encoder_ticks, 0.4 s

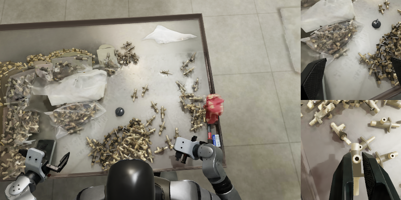R joints 16 -52 -25 -54 17 49 70, 158 -146 66, 27 61 -74, 93 -36 4, 12. L joints 37 64 100 -38 -59 85 -64, 161 272 206, 73 -33 -60, -39 -92 3, 82. Camera 61 -49 985, 31 -1 -95, -7 -100 -1
2232,1455,1761,1438,2237,2607,2847,12,2464,2773,3191,1619,1380,3018,1322,82

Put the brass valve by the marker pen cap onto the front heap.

1593,1479,2446,1527,2257,2663,2798,0,2464,2773,3191,1619,1380,3018,1322,82
